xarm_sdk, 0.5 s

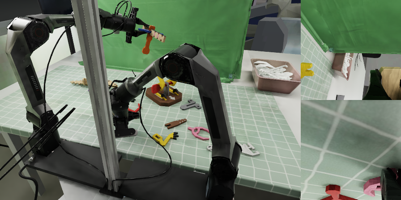R 171 92 16, 45 24 -86, -48 88 -1, 11. L 463 81 341, 79 -55 -27, 18 -21 96, 24. Camera -390 -207 531, 81 25 -54, 29 -96 0
right.set_servo_cartesian([170.9, 92.1, 15.5, -179.5, 30.5, -151.2])
right.set_gripper_position(94)
left.set_servo_cartesian([462.5, 81.5, 341.4, 105.6, -3.8, 53.8])
left.set_gripper_position(203)

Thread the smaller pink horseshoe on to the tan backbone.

right.set_servo_cartesian([168.9, 95.1, 39.5, -180.4, 30.7, -151.4])
right.set_gripper_position(0)
left.set_servo_cartesian([465.7, 89.2, 314.2, 108.6, -2.1, 53.5])
left.set_gripper_position(0)
